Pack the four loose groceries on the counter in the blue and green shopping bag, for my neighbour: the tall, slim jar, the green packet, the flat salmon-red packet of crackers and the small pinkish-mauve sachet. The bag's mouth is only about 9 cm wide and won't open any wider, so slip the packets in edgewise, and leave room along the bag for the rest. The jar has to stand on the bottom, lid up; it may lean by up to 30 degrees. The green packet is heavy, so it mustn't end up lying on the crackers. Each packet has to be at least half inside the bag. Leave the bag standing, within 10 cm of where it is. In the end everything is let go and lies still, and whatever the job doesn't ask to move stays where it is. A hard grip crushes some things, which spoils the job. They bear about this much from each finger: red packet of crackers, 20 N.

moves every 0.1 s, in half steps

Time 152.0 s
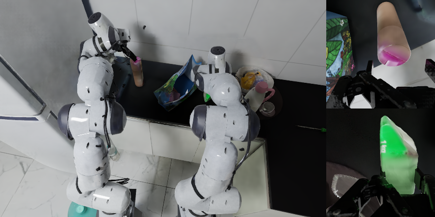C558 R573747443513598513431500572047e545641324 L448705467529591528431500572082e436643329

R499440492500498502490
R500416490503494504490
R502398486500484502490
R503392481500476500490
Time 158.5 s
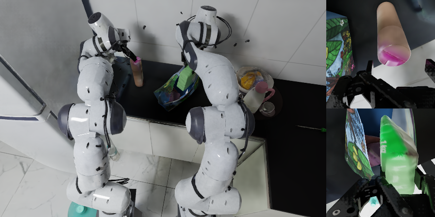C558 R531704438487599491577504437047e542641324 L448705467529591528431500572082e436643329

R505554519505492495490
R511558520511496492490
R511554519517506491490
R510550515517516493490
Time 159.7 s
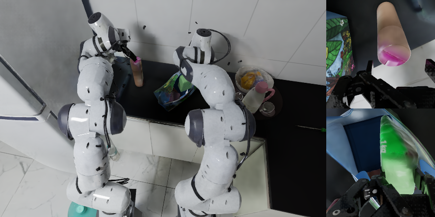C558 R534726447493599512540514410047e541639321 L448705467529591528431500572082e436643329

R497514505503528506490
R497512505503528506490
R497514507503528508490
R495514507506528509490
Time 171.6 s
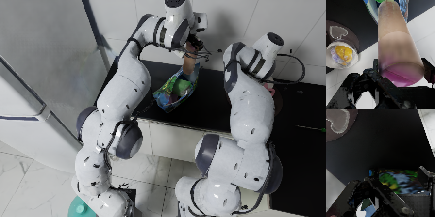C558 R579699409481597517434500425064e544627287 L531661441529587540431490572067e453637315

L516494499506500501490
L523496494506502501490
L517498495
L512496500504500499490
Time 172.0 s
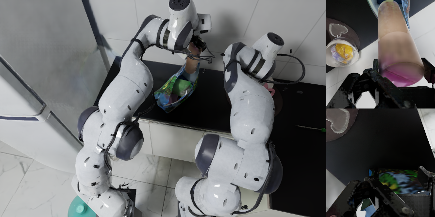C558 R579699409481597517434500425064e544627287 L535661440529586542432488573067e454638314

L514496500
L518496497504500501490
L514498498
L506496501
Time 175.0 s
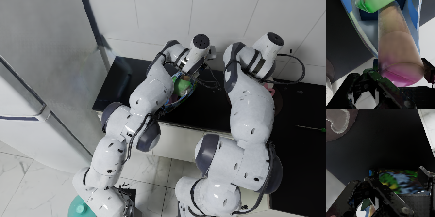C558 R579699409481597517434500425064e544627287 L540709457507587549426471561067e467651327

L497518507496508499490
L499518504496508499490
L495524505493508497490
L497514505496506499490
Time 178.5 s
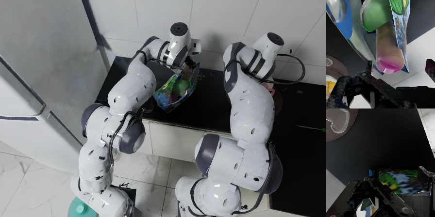C558 R579699409481597517434500425064e544627287 L524699448517591537432484571083e454640319

L444484476493500495500
L446486476493500495500
L445486474491502495500
L443488474491502497500
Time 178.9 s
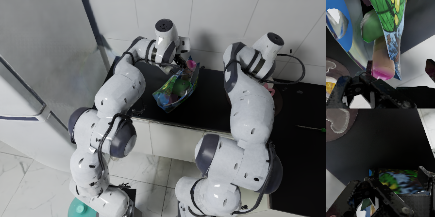C558 R579699409481597517434500425064e544627287 L512695443520593532432490572083e448635314

L442488477493500497500
L442490479493500495500
L446492480493500495500
L455492483493500497500
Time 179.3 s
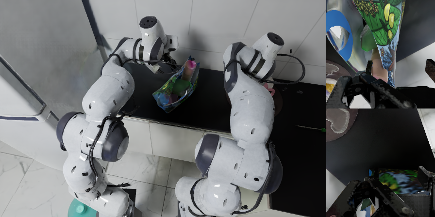C558 R579699409481597517434500425064e544627287 L500693439523593528431495572083e443632309

L467496485496500499500
L482498491
L481498495498500498500
L483498495
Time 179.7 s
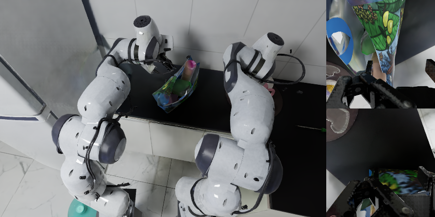C558 R579699409481597517434500425064e544627287 L496692437523594526431497573083e441631307

L479496493496500499500
L483498493
L487498494
L487498496498500498500
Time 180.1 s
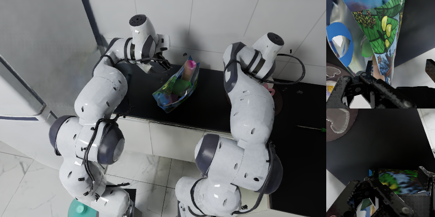C558 R579699409481597517434500425064e544627287 L493691436524594524431499573083e440631306

L485498494
L485498496
L493500497
hold
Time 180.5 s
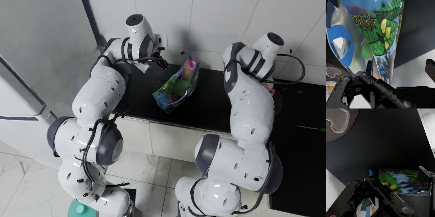C558 R579699409481597517434500425064e544627287 L491691435525594524431500573083e439631305

hold
hold
hold
hold
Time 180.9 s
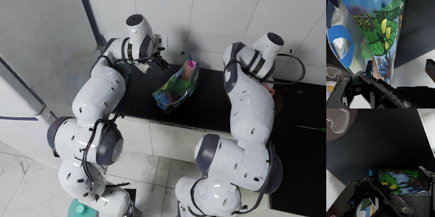C558 R579699409481597517434500425064e544627287 L491691435525594524432500573083e439631305

hold
hold
hold
hold
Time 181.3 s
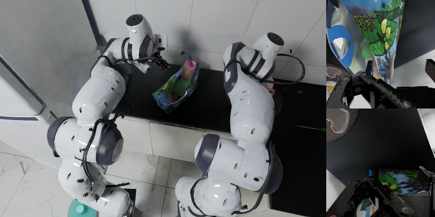C558 R579699409481597517434500425064e544627287 L491691435525594524431500573083e439631305

hold
hold
hold
hold
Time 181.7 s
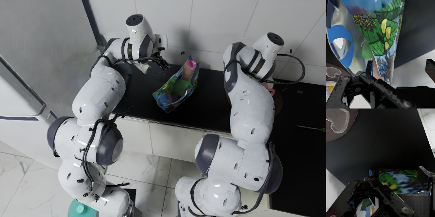C558 R579699409481597517434500425064e544627287 L491691435525594524431500573083e439631305

done
